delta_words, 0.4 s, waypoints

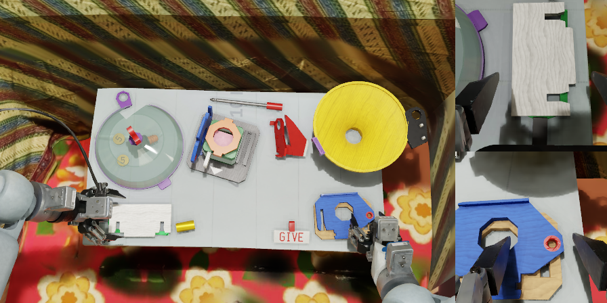R 311 1286 207, -5 71 70, 100 0 6, 62. L -231 1269 201, 58 82 0, 0 0 -100, 85. Camera 1316, 0 96 27, 100 0 0

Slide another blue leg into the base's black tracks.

R left 2 down 9 away 11 tipaway 0 close 1 L right 0 tipaway 0 open 1
